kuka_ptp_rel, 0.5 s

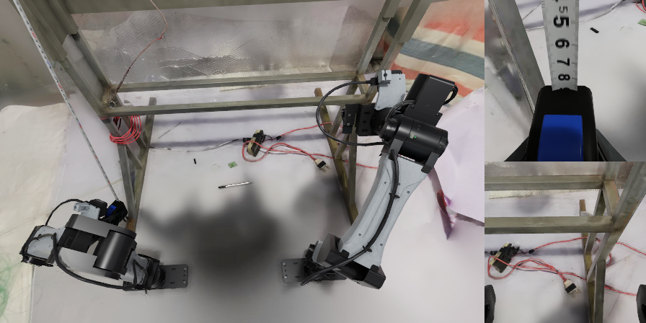R joints -31 76 113 -76 -25 -19, 285 -338 439, 82 0 -58, 0 -100 0, 98. L joints 76 81 43 -74 60 112, 176 364 142, 80 -38 -47, -42 -91 3, 33. Camera -138 -32 927, 52 -1 -85, -4 -100 -2

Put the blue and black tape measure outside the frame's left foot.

R: PTP_REL {A1 -0.02, A2 0.00, A3 0.00, A4 0.12, A5 -0.01, A6 0.07}
L: PTP_REL {A1 7.33, A2 3.90, A3 5.58, A4 0.82, A5 -7.08, A6 -6.72}
L: GRIP(0.0)
